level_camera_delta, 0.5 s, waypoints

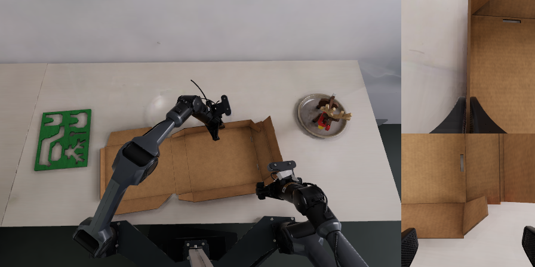R 250 872 155, -12 94 31, 99 8 13, 99. L 84 919 399, 53 85 2, 15 -7 -99, 3. Camera 956, 0 93 37, 100 0 0

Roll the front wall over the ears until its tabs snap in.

R510508470498503493501 L498502502500500501497
